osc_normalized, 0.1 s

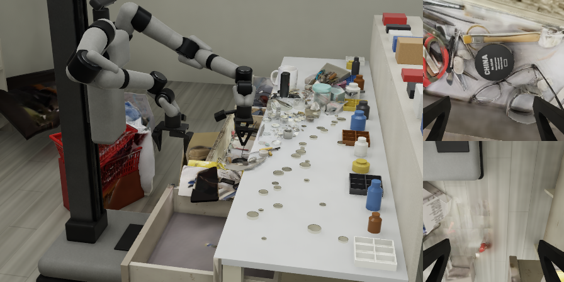R 294 -188 -37, -4 -1 -100, 100 -1 -4, 89. L 512 13 -59, -2 -1 -100, -22 97 -1, 83. Camera 802 -1968 775, -19 90 -39, 98 20 0

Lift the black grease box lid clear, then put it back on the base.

[0.000, 0.000, 0.000, 0.000, 0.000, 0.000, -0.98, 0.000, 0.000, 0.000, -0.001, 0.003, 0.001, -0.85]
